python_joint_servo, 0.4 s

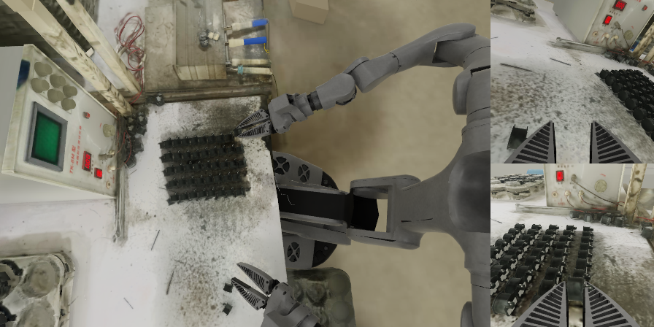R joints -121 -57 11 -142 57 -30 -14, 499 -173 58, 82 37 -44, 41 -91 1, 18. L joints 135 30 -39 -147 -73 44 4, 425 258 71, 81 -34 -47, -17 -92 37, 42. Camera 431 134 885, 4 -24 -97, -98 -18 0
right.servo_j([-2.104, -0.987, 0.201, -2.474, 0.991, -0.519, -0.237])
right.gripper.move(0.018)
left.servo_j([2.355, 0.532, -0.682, -2.563, -1.281, 0.777, 0.062])
left.gripper.move(0.042)

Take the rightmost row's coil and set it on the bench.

right.servo_j([-2.115, -0.989, 0.233, -2.496, 1.021, -0.547, -0.246])
right.gripper.move(0.008)
left.gripper.move(0.043)
